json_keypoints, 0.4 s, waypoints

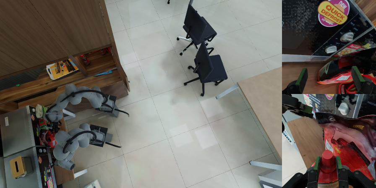R 405 289 205, 2 88 -47, 100 -2 0, 36. L 350 519 186, 93 -10 -34, 16 -73 66, 91. Camera -619 173 2121, 6 -29 -95, -98 -21 0
{"right": {"points": [402.6, 182.9, 260.9, 376.7, 289.4, 204.6, 433.1, 288.3, 204.7]}, "left": {"points": [237.6, 531.9, 227.1, 358.6, 479.0, 223.0, 340.8, 559.9, 149.4]}}

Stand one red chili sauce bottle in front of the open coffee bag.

{"right": {"points": [402.7, 170.9, 253.0, 391.9, 276.8, 196.6, 412.4, 276.9, 196.6]}, "left": {"points": [237.6, 531.8, 227.1, 358.6, 479.0, 223.0, 340.8, 559.9, 149.5]}}
